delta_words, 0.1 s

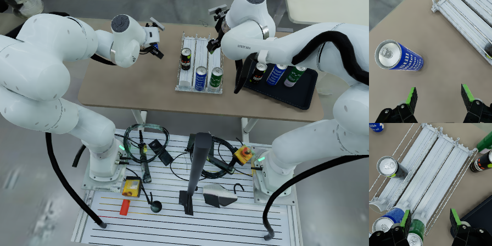R 161 716 725, -15 94 31, 88 -1 47, 70. L -150 808 796, 21 86 46, 78 14 -61, 84. Camera 907, 1 90 43, 100 -1 0

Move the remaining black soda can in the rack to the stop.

R left 33 down 3 away 7 ccw 4 close 1 L open 1
